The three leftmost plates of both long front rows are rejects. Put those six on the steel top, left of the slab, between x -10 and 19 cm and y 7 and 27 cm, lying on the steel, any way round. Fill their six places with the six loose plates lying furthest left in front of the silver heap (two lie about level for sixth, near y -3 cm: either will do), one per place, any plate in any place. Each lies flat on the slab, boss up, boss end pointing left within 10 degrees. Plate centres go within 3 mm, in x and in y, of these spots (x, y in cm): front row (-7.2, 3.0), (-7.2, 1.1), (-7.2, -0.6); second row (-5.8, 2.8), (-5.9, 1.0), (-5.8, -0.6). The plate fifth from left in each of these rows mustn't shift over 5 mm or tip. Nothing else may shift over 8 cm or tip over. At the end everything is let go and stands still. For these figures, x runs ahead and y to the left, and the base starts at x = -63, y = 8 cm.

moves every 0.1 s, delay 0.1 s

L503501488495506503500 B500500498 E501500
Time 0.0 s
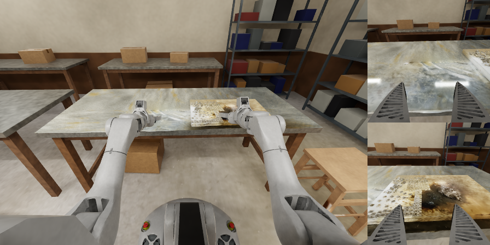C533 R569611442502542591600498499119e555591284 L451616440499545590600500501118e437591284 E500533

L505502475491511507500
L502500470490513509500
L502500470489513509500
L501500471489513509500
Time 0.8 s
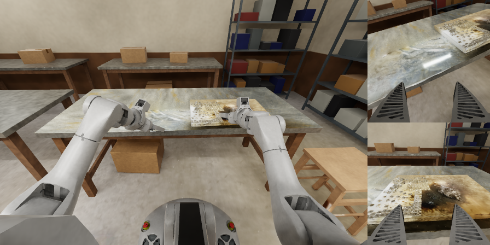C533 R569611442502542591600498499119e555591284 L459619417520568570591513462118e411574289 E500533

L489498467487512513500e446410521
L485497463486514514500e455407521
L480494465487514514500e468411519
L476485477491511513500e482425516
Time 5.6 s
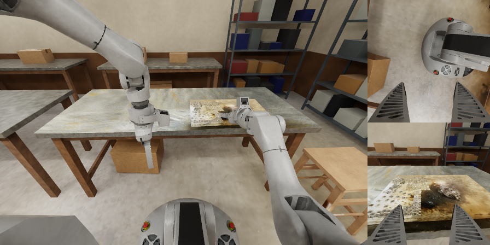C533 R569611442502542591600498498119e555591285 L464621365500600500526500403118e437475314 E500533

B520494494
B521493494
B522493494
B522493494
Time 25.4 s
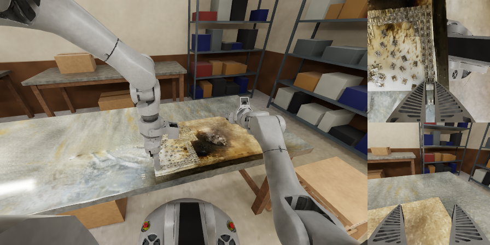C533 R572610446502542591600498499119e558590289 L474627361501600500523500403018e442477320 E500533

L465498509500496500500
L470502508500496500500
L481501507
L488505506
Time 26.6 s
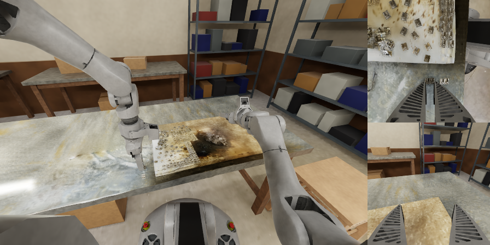C533 R572610446502542591600498499119e558590289 L456634365500600499527499404018e434481320 E500533

L496505502
L496504503
L497502502
L499501502
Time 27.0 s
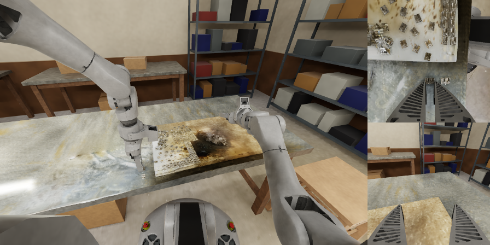C533 R572610446502542591600498499119e558590289 L455636365500600499527499404018e434482320 E500533

L499500502
L499500502
L499500502
L499500502
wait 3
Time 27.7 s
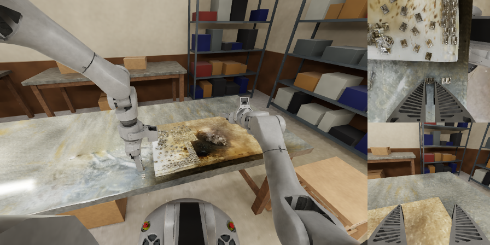C533 R572610446502542591600498499119e558590289 L455636366500600500527500404018e434482320 E500533

hold
L500500500500500500512
L500500499500500500512
L500500499500500500508
hold
L502493499
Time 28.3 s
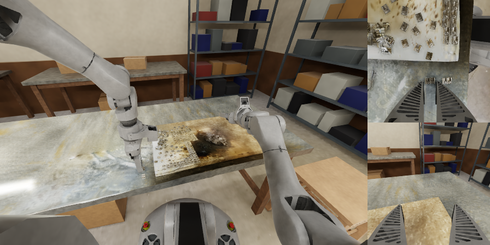C533 R572610446502542591600498499119e558590289 L455636366500600500527500404029e434482320 E500533

L503486500
L512476497500504500500
L522470494500507499500
L530478494501505500500
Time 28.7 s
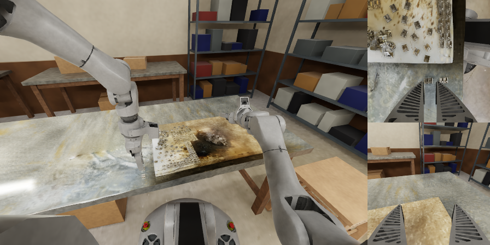C533 R572610446502542591600498499119e558590289 L459629364501600499523499403029e435478319 E500533

L532489496
L528496494
L515500494
L512502496
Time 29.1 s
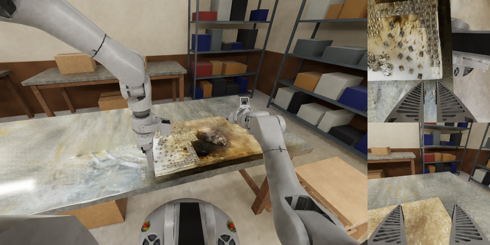C533 R572610446502542591600498499119e558590289 L470626363501600501521501402029e440475318 E500533

L514503497
L515503497
L511503497
L509502497
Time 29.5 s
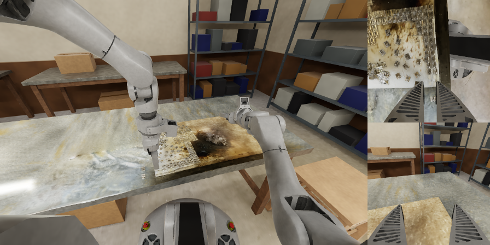C533 R572610446502542591600498499119e558590289 L475627363501600501521501402029e443476319 E500533

L508501497
L507501498
L506501498
L506501498
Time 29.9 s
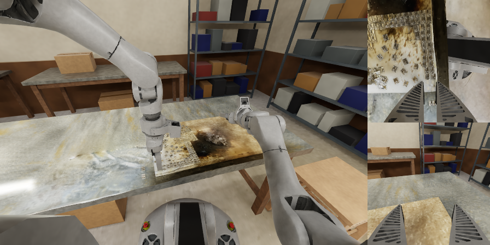C533 R572610446502542591600498499119e558590289 L478627362500600501521501402029e445477320 E500533

L507501498
L504501498
L501500498
hold
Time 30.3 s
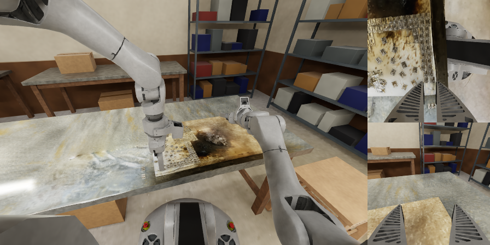C533 R572610446502542591600498499119e558590289 L480628362500600501521501402029e446477320 E500533

hold
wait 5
L500503500
L500505501499499500500
L500505500
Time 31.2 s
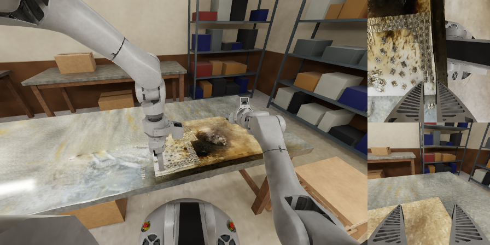C533 R572610446502542591600498499119e558590289 L480628362500600500522500402029e446478320 E500533

L500505499
L500504499
L500503500
hold
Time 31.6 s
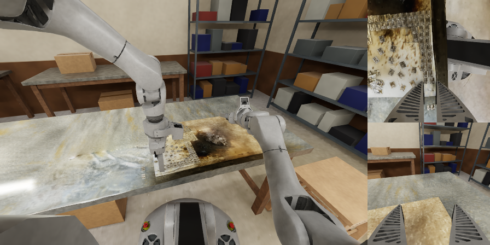C533 R572610446502542591600498499119e558590289 L480629362500600500522500402029e447479321 E500533

hold
hold
L500501500500500500488
L500501500500500500488
L500501499500500500494
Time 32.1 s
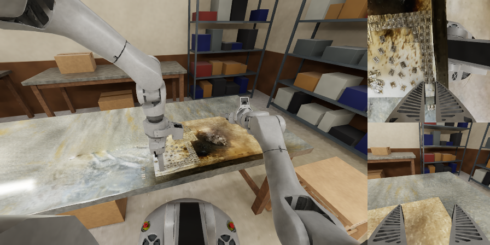C533 R572610446502542591600498499119e558590289 L480629362500600500522500402017e447479321 E500533

hold
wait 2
L500499499
L500497499
L500496499500500499513
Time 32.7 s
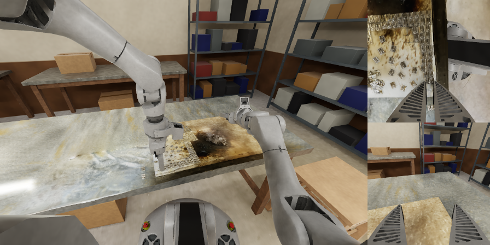C533 R572610446502542591600498499119e558590289 L480629362500600500522500402017e447479321 E500533

L500496500500500499513
L500495501500500500508
L500494501
L500495502501499500514
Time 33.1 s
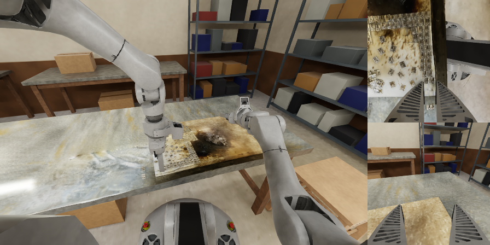C533 R572610446502542591600498499119e558590289 L480628361501600500522499403028e446478321 E500533

L500497503500498500514
L500498502
L500498501500500500495
L500498500500500500494
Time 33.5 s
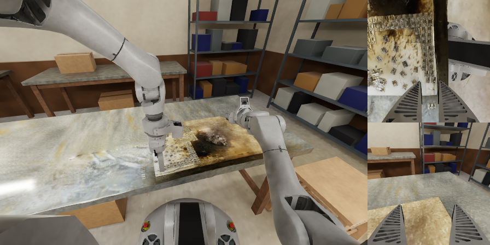C533 R572610446502542591600498499119e558590289 L480628362501600500524500403039e446478321 E500533

L500499500
hold
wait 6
L500500500500504500500
L500501500500508500500
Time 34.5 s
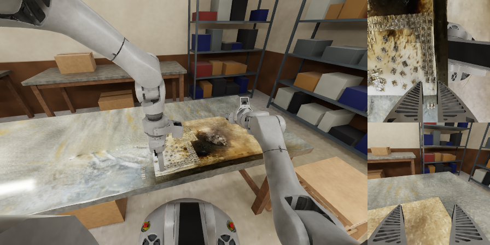C533 R572610446502542591600498499119e558590289 L479628362501600500522500402035e446478321 E500533

L501503500500506500500
L501503499
L501503500
L500504500
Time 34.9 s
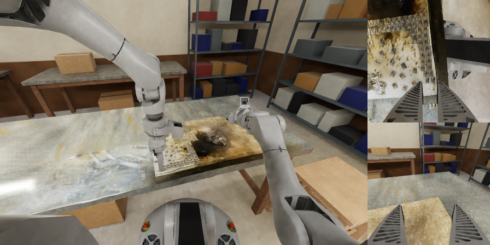C533 R572610446502542591600498499119e558590289 L480628362501600500517499401035e446478321 E500533

L500505500
L500506501
L500505501
L499503501
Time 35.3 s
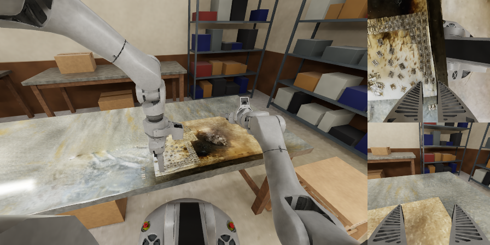C533 R572610446502542591600498499119e558590289 L480629362501600499517499401035e446478321 E500533

L499502501
L500502501
L500502501
L500502501
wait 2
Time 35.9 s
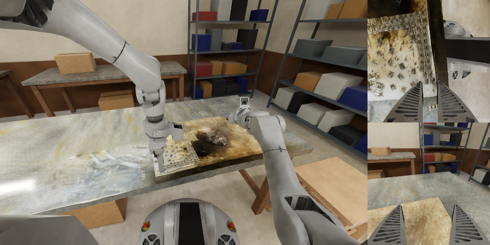C533 R572610446502542591600498499119e558590289 L480630362501600499517499401035e447479321 E500533

hold
L500500500500500500482
L500500500500500500482
L500501500500500500493
hold
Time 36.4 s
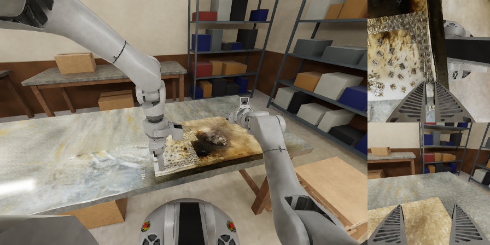C533 R572610446502542591600498499119e558590289 L480630362501600499517499401018e446478321 E500533

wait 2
L500495500
L500489500
L486489506500498500500
L473492513500496500500
L468493517501495500500
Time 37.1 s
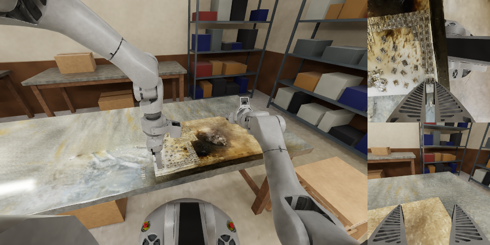C533 R572610446502542591600498499119e558590289 L474627364500600499519499402018e444477320 E500533

L470497518501494499500
L469501517500494499500
L471503516500495500500
L483502509500497500500
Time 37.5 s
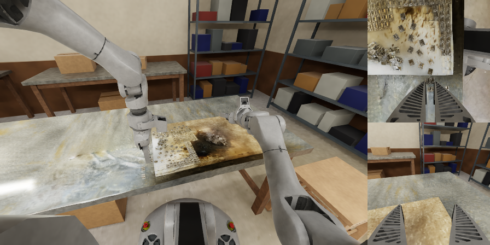C533 R572610446502542591600498499119e558590289 L461627371500600500526500403018e439479320 E500533

L488507506
L487511506
L487512505
L491509504
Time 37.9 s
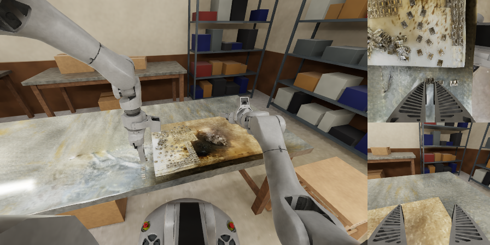C533 R572610446502542591600498499119e558590289 L456631374500600501527501404018e437481321 E500533

L493508503
L496505501
L497504500
L497504500
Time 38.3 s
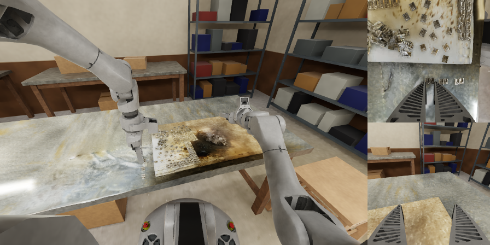C533 R572610446502542591600498499119e558590289 L454633375500600500527500404018e437484322 E500533

L496506501
L497506501
L497505500
L497505500
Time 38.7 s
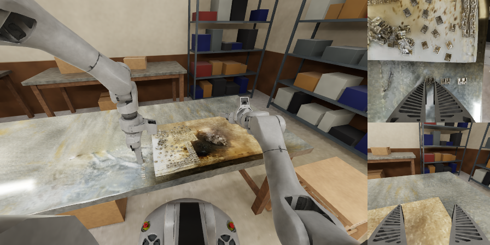C533 R572610446502542591600498499119e558590289 L453635376500600500527500404018e436485323 E500533

L498503500
hold
hold
hold
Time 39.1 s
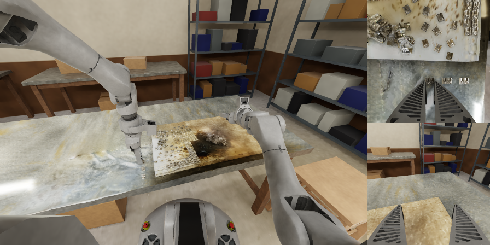C533 R572610446502542591600498499119e558590289 L452636376500600500527500404018e436486323 E500533

L500500500500500500507
L500500500500500500507
L500500500500500500505
hold
L501493501
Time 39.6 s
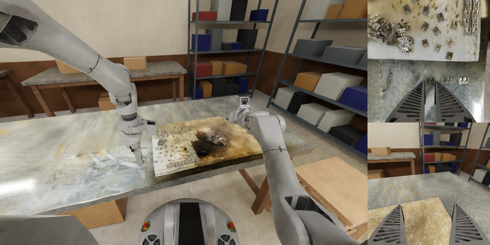C533 R572610446502542591600498499119e558590289 L452636376500600500527500404023e436485323 E500533

L502486501
L512476500500508500509
L521470496500516500509
L527478495501515499492
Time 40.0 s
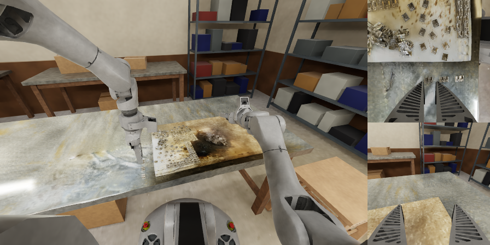C533 R572610446502542591600498499119e558590289 L456629375500600499517499401030e437482321 E500533

L525488494501510499489
L520494494500507500494
L512496498500504500500
L510500497500503500500
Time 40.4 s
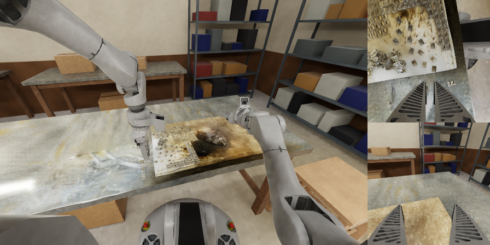C533 R572610446502542591600498499119e558590289 L463626373501600499507499400018e440478320 E500533

L510502496500503500500
L511503496500503500500
L509503497500503500500
L508502497500503500500
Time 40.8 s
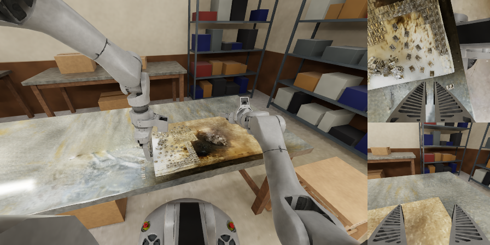C533 R572610446502542591600498499119e558590289 L466627372501600499503499400018e442478320 E500533

L508502497
L508502497501503500500
L507503496
L505502498
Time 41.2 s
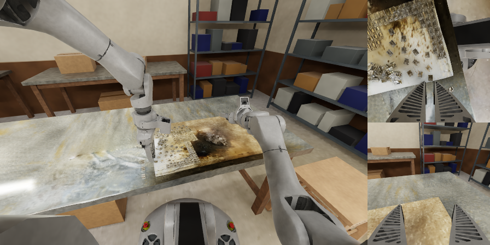C533 R572610446502542591600498499119e558590289 L469627371501600500500500400018e443478320 E500533

L503500499
L502500499
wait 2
L501503500
L501505500499501500500
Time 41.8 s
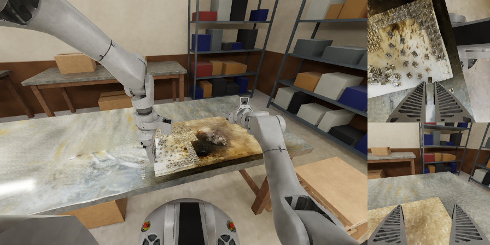C533 R572610446502542591600498499119e558590289 L469628371501600500500500400018e443478321 E500533

L501505500
L501504500
L500504500
L500502501
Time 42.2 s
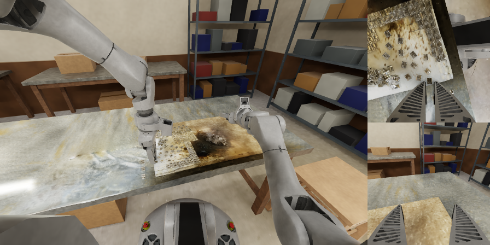C533 R572610446502542591600498499119e558590289 L470630371501600499499499400018e444480321 E500533

hold
hold
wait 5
L500501501500500500490
L500501500500500500490
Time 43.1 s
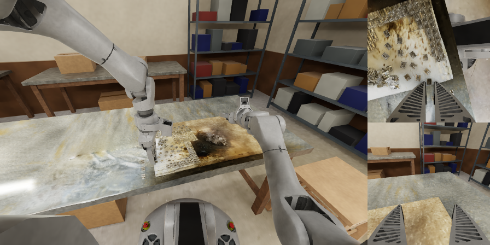C533 R572610446502542591600498499119e558590289 L469630371501600499499499400013e444480321 E500533

hold
hold
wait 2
L500494500
L500489500
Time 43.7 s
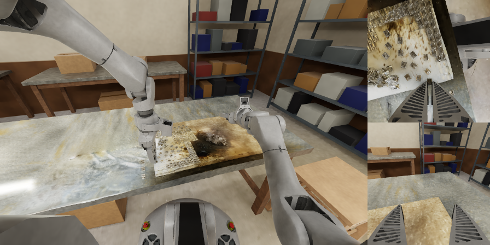C533 R572610446502542591600498499119e558590289 L470630371501600499499499400008e444479321 E500533

L509488492501494500500
L516491486501488500500
L514493485500488501500
L505496492500494501500
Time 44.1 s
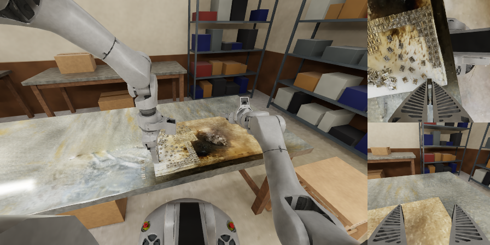C533 R572610446502542591600498499119e558590289 L475626366501600500511499401008e444477320 E500533

L505500493500495501500
L507502492500494500500
L507503491500494500500
L506503492499495501500
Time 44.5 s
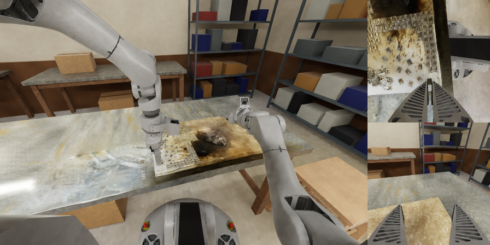C533 R572610446502542591600498499119e558590289 L478627364501600501519500402008e445477320 E500533

L505502493499496501500
L504502495500496500500
L503502495500496500500
L504502494500497500500
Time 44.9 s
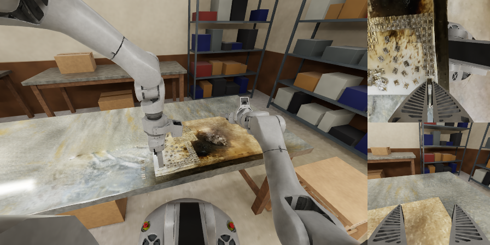C533 R572610446502542591600498499119e558590289 L479627362501600500524500403008e446477320 E500533

L504502494500497500500
L502501495
L500500497
L500500498
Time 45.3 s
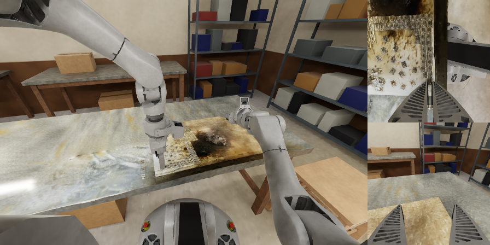C533 R572610446502542591600498499119e558590289 L480628361501600501526501404008e446478321 E500533

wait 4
L500502499
L500504499
L500503499
L500502500
hold
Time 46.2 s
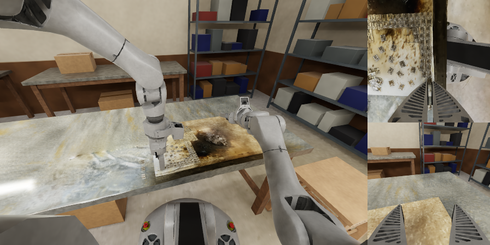C533 R572610446502542591600498499119e558590289 L480629360501600500527500404008e446478321 E500533

L500502501
hold
hold
hold
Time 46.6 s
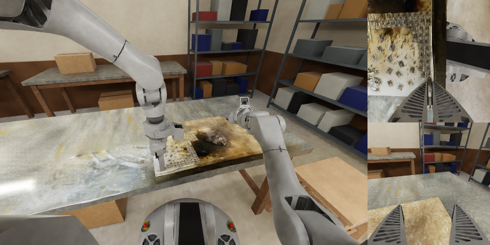C533 R572610446502542591600498499119e558590289 L480629360501600500527500404008e446479321 E500533

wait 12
L500500500500500500509
L500500500500500500509
L500500500500500500506
hold
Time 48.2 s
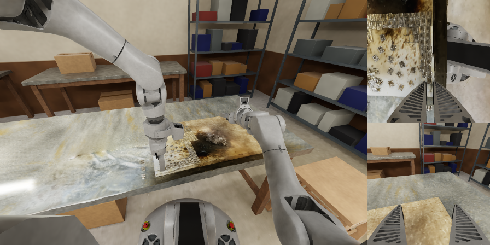C533 R572610446502542591600498499119e558590289 L480629361501600500527500404016e446478321 E500533

L500495500
L500491500
L498488504499493500500
L496489508499486500500
L495492513500483500500
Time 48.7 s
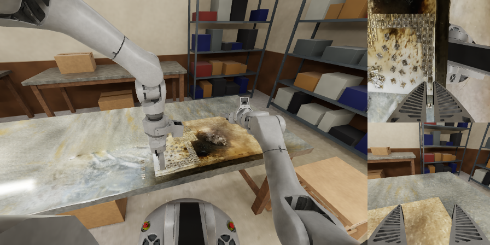C533 R572610446502542591600498499119e558590289 L480626362501600500536499407016e446478321 E500533

L495496512500483501500
L495500510500483501500
L496501509500485500500
L497501506499490500500
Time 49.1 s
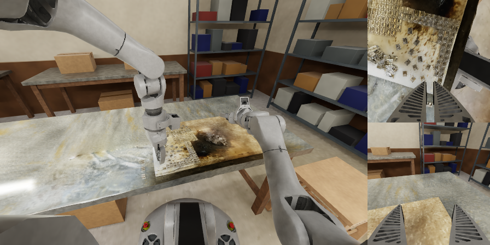C533 R572610446502542591600498499119e558590289 L478625368501600501556500417016e447479322 E500533

L497503503499492500500
L498504502499493500500
L497504502499493500500
L498504502499493500500
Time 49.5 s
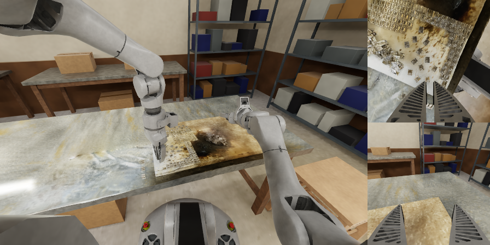C533 R572610446502542591600498499119e558590289 L477626370501600500565500424016e447481323 E500533

L498504502500493500500
L499503500500495500500
hold
hold
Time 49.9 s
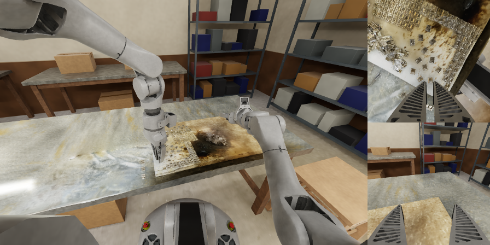C533 R572610446502542591600498499119e558590289 L476628371500600501569500428016e448482323 E500533

hold
hold
hold
hold
hold
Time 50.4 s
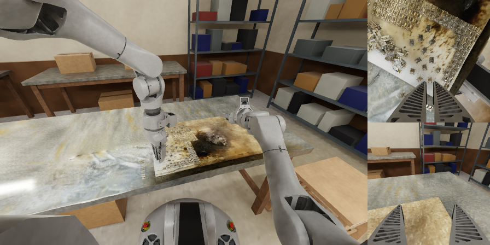C533 R572610446502542591600498499119e558590289 L477628371501600500570500428016e448483323 E500533

hold
L500502501
L500505501
L500505500
L500504500
L499504501
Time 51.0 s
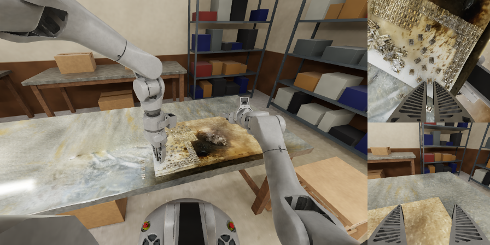C533 R572610446502542591600498499119e558590289 L477629371501600500570499429016e448484324 E500533

L499503501
hold
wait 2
L500500500500500500493
L500500500500500500493
